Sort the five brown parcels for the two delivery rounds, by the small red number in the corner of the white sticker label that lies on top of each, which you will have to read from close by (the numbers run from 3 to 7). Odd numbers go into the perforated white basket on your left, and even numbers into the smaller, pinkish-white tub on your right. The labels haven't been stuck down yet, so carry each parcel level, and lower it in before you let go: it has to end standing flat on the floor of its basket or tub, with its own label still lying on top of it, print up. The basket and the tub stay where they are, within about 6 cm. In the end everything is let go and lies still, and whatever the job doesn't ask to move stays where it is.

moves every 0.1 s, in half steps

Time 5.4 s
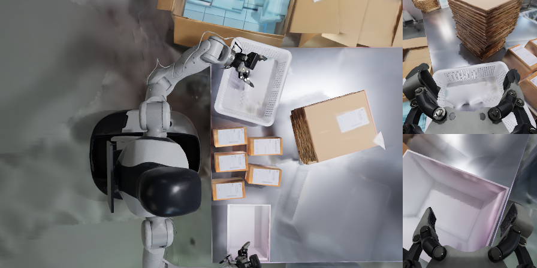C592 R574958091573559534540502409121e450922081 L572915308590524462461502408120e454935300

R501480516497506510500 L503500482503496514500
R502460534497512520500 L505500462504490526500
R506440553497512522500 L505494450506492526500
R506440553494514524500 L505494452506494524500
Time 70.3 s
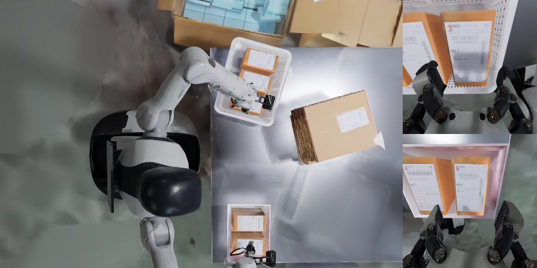C592 R567944096527596501501500400099e485841084 L561954280520598495473501404098e496839307

L502434500e461484519
L506432498
L506458498
L504484498
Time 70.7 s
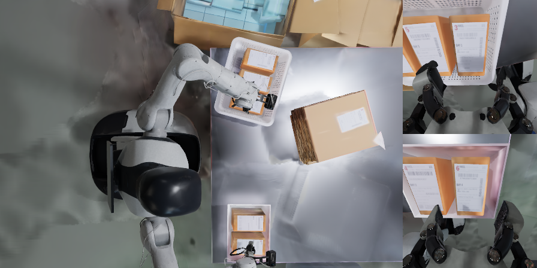C592 R567944096527596501501500400099e485841084 L561945280521598495473501404098e490836309

hold
hold
hold
hold
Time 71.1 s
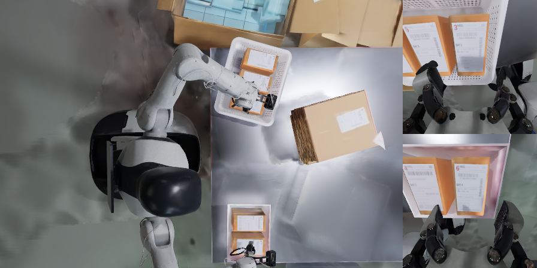C592 R567944096527596501501500400099e485841084 L561945280521598495473501404098e490836309

hold
hold
hold
hold
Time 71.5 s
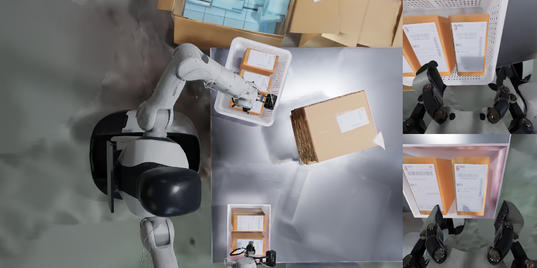C592 R567944096527596501501500400099e485841084 L561944280521598495473501404098e490836309

hold
hold
hold
hold
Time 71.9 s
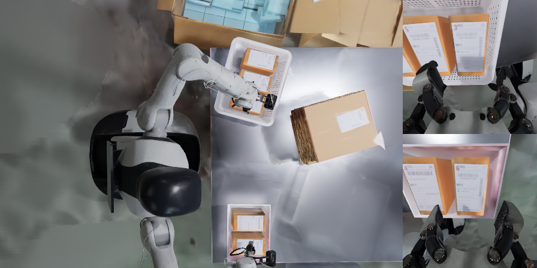C592 R567944096527596501501500400099e485841084 L561944280521598495473501404098e490836309

done
